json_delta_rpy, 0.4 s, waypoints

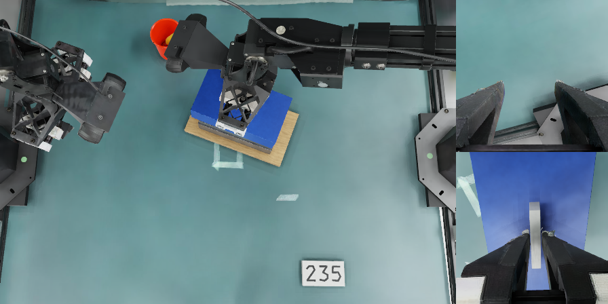R 75 -29 133, 1 6 -100, 93 -36 -1, 8. L 48 247 153, 0 -1 -100, -94 35 0, 39. Camera -149 -7 769, 21 1 -98, 0 -100 -1

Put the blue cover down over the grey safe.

{"right": {"position": {"x": -1.3, "y": -1.9, "z": 1.0}, "rotation": {"roll": 0.1, "pitch": 0.1, "yaw": 0.2}, "grip": 0.01}, "left": {"position": {"x": 0.0, "y": 0.2, "z": 0.0}, "rotation": {"roll": 0.1, "pitch": 0.0, "yaw": 0.0}, "grip": 0.61}}
